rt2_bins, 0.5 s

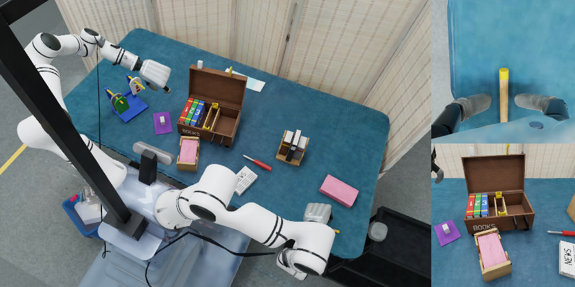R 243 -528 17, 2 -17 -98, 99 13 0, 27, tips -2 94 122, -15 118 150, -15 87 76, -34 78 72, -51 80 66. L 430 204 202, -2 -1 -100, 11 -99 1, 27, tips 2 92 123, 21 119 149, 21 87 84, 37 78 73, 54 80 67. Camera -237 -341 1155, 48 22 -85, 42 -91 1

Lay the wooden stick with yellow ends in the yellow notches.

0 128 127 120 128 128 127 226 129 130 124 128 124 126 128 128 128 128 128 128 128 128 128 128 128 128 128 128 128 173 128 128 128 128 128 128 128 128 128 128 128 128 128 128 128
